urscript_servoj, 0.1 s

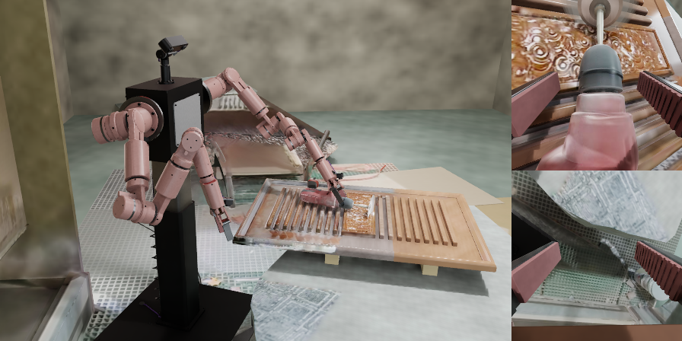R joints -73 54 121 -129 56 135 -15, 387 -441 1043, 30 2 -95, 61 -77 18, 81. L joints -129 -82 144 -70 -12 45 -72, 656 151 950, 61 -34 -72, -11 -93 35, 81. Camera 924 -1683 1754, -31 88 -34, 94 34 0
servoj([-1.2759, 0.9448, 2.1143, -2.2547, 0.9811, 2.3610, -0.2664]) # right
rq_move(0) # right
servoj([-2.2527, -1.4257, 2.5083, -1.2160, -0.2098, 0.7919, -1.2557]) # left
rq_move(0) # left

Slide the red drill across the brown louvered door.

servoj([-2.2521, -1.4258, 2.5086, -1.2050, -0.2137, 0.7769, -1.2461]) # left
rq_move(10) # left
